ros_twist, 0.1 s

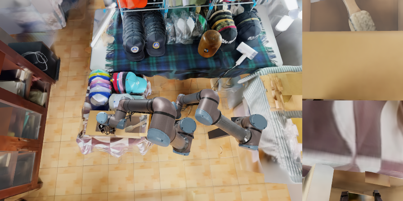R 84 575 37, -32 84 -43, -94 -35 0, 33. L 59 808 96, -1 -7 -100, -100 9 0, 87. Camera -180 516 1456, 31 -1 -95, -5 -100 0

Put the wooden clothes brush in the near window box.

right_twist: {linear: {x: -0.011, y: 0.028, z: -0.002}, angular: {x: 0.00, y: 0.00, z: 0.00}}
right_gripper: {position: 0.000}
left_twist: {linear: {x: 0.000, y: 0.000, z: 0.000}, angular: {x: 0.00, y: 0.00, z: 0.00}}
left_gripper: {position: 0.088}
